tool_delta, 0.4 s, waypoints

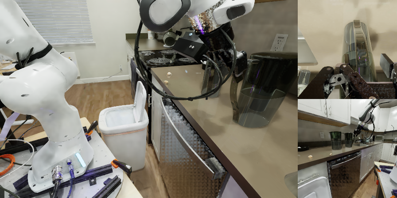R 250 150 418, 55 83 11, -21 1 98, 54. Camera 349, 0 48 88, 100 0 0

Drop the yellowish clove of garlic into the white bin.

R528657419473517455499
